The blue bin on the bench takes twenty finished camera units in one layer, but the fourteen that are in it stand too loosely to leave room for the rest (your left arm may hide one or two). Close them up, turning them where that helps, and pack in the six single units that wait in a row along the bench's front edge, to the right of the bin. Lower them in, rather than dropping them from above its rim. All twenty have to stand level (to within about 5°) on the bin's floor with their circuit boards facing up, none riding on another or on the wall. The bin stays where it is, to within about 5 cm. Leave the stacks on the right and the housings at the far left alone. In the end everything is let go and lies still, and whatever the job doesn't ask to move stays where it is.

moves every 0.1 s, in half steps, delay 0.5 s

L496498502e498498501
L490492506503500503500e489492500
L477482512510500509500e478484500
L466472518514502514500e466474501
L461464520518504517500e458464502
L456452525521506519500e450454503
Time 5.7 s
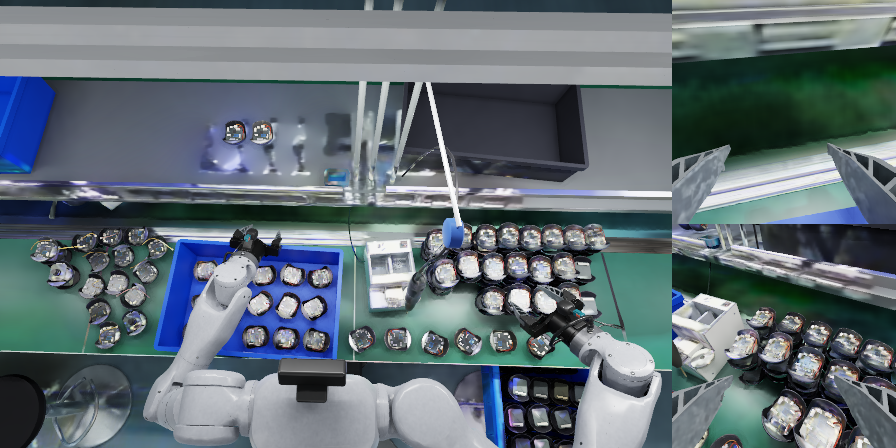C569 R614746294463560571589502545082e592698187 L444778351517559579598500479083e397760234

L456442525523508525500e446444505
L459428526527512530500e442434507
L471420525530518531500e440422507
L483414522532524535500e441410509
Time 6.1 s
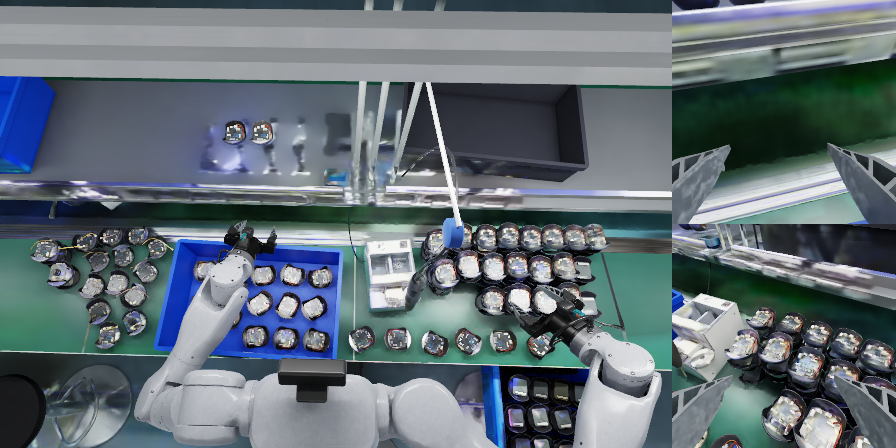C569 R614746294463560571589502545082e592698187 L439774354514554583597508479083e392756234

L496410517532530541500e444400512
L515410509531534544500e450392514
L534414499528540547500e457382518
L553426487525546550500e467376520
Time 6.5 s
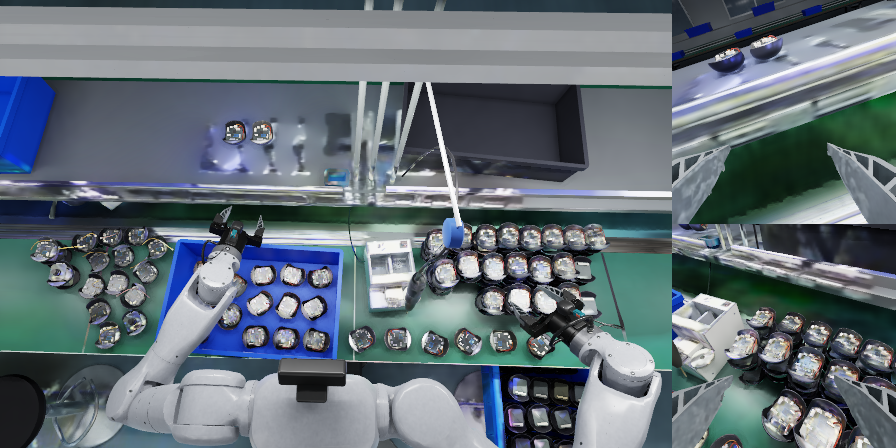C569 R614746294463560571589502545082e592698187 L431760359512540591593528475083e382744236

L566440477522552554500e479370522
L578462464519556557500e493366525
L582484451514558561500e506370526
L580508437508560562500e517372525
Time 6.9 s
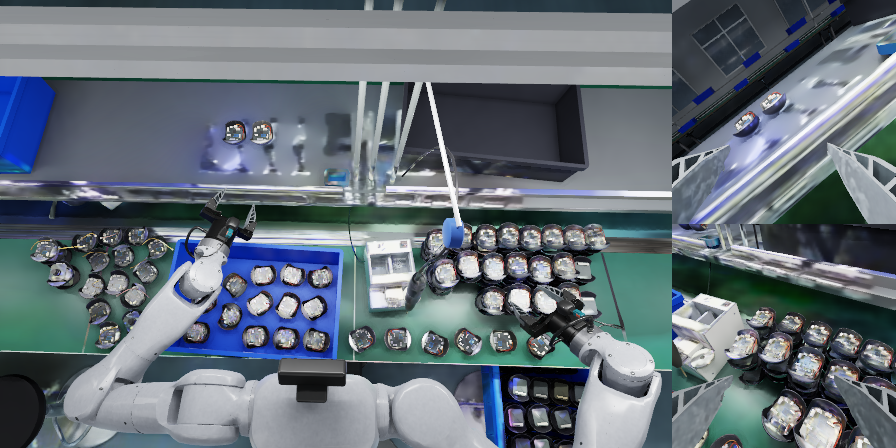C569 R614746294463560571589502545082e592698187 L433742363525523594574559467083e371724238

L572528427503562564500e531370528
L557548418499562565500e542376528
L538562413496560569500e553382528
L517572409491558568500e563390528
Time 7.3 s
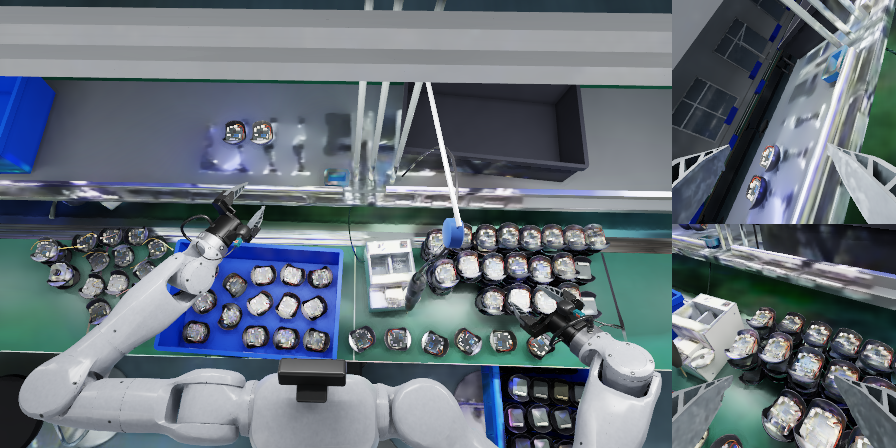C569 R614746294463560571589502545082e592698187 L447731357551523583531585458083e368698243

L497572408489556567500e569400526
L475572413486552566500e575412523
L458564418485548564500e578422522
L446554427486544560500e577432520
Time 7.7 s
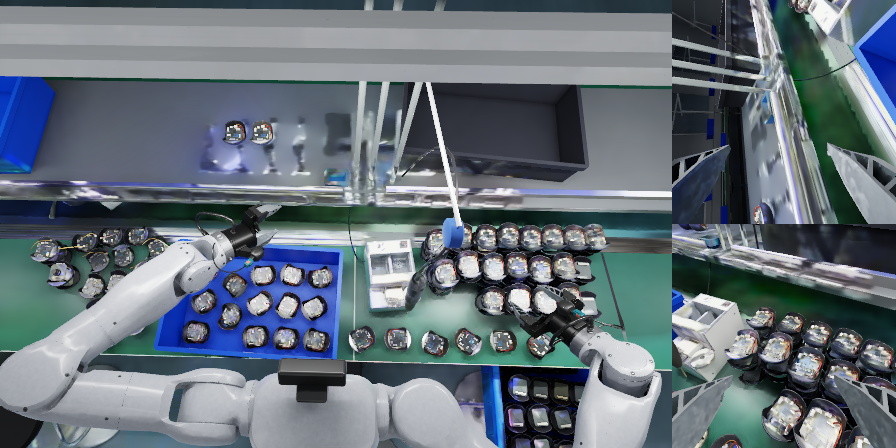C569 R614746294463560571589502545082e592698187 L461737341566549557471587459083e374674248

L439542436485540558500e575444519
L436532444485536554500e570454517
L440522453487530547500e564464513
L444514463488524539500e556472509
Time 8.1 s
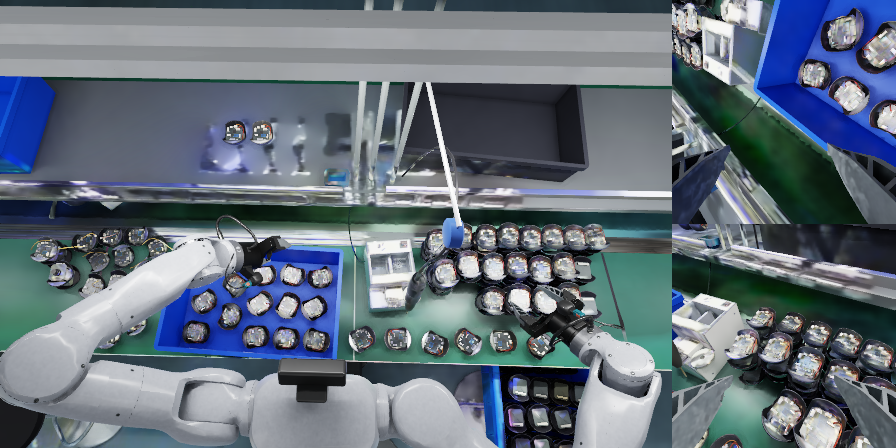C569 R614746294463560571589502545082e592698187 L459751323552581527423558474083e388655253

L454508473491520532500e544478508
L465504482494514522500e533486506
L479502487495508513500e521492504
L491502493498504505500e510496502
